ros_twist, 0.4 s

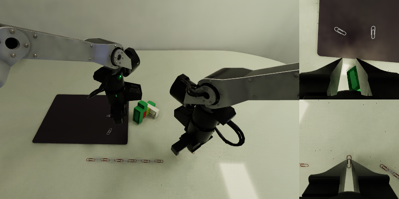R 229 -124 53, -1 0 -100, -57 82 1, 8. L 341 102 58, 0 0 -100, 98 18 0, 25. Camera 29 3 469, 69 0 -72, 1 -100 1

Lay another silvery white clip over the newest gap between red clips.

right_twist: {linear: {x: -0.018, y: 0.037, z: -0.001}, angular: {x: 0.00, y: -0.02, z: 0.55}}
right_gripper: {position: 0.003}
left_twist: {linear: {x: 0.069, y: 0.058, z: -0.009}, angular: {x: 0.00, y: 0.00, z: 0.08}}
left_gripper: {position: 0.028}
